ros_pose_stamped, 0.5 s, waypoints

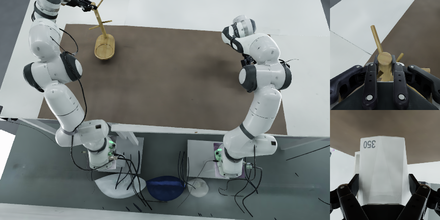R 490 -542 119, -73 -42 -54, 60 -77 -21, 78. L 753 474 321, 41 -63 -66, -85 -52 -3, 26. Camera -212 0 1186, 35 1 -94, 6 -100 1
right_pose: {position: {x: 0.4896, y: -0.5416, z: 0.1193}, orientation: {x: 0.811, y: 0.334, z: -0.476, w: 0.064}}
right_gripper: {position: 0.0785}
left_pose: {position: {x: 0.7530, y: 0.4740, z: 0.3211}, orientation: {x: 0.792, y: -0.448, z: 0.368, w: 0.192}}
left_gripper: {position: 0.0256}

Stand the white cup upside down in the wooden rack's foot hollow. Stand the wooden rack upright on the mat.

right_pose: {position: {x: 0.4895, y: -0.4936, z: 0.1474}, orientation: {x: 0.838, y: 0.386, z: -0.386, w: -0.008}}
right_gripper: {position: 0.0386}
left_pose: {position: {x: 0.7306, y: 0.3887, z: 0.3384}, orientation: {x: 0.794, y: -0.438, z: 0.368, w: 0.206}}
left_gripper: {position: 0.0000}
